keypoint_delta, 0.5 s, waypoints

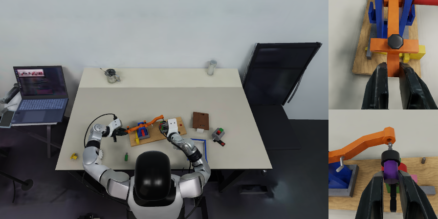R 31 944 544, -33 48 81, 94 15 30, 15. L -195 980 523, 76 60 25, 31 1 -95, 12. Camera 1068, 2 82 57, 100 -2 0

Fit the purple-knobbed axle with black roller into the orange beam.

R498499502513501505485497496 L500500500495501511502501488
